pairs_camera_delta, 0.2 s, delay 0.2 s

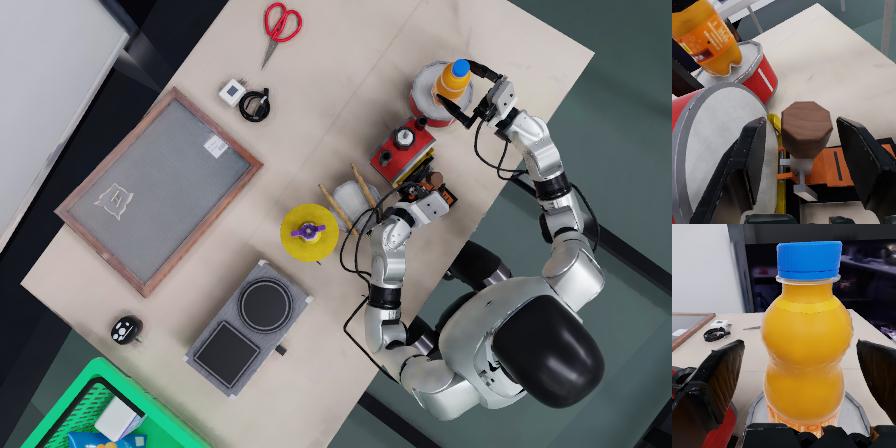R 229 -274 1044, -80 -60 7, 60 -79 7, 82. L 200 -93 1112, 59 -71 39, 65 70 29, 48. Camera 1194, 0 -10 -100

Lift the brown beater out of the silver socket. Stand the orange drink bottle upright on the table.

R: position x=-14 y=-11 z=+4 rotation rx=-0.2 ry=+0.2 rz=+0.3 grip=-4 | L: position x=+0 y=+0 z=+1 rotation rx=+0.1 ry=+0.0 rz=+0.0 grip=-48
